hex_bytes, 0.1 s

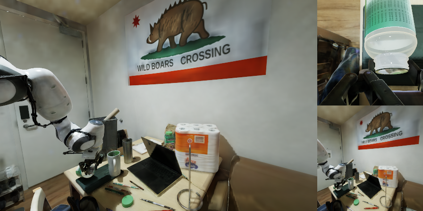R -427 492 729, -28 94 21, 61 1 79, 54. Camera 599, 0 12 99, 100 2 0

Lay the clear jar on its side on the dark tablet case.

79E7FF83E7E988C81CD76
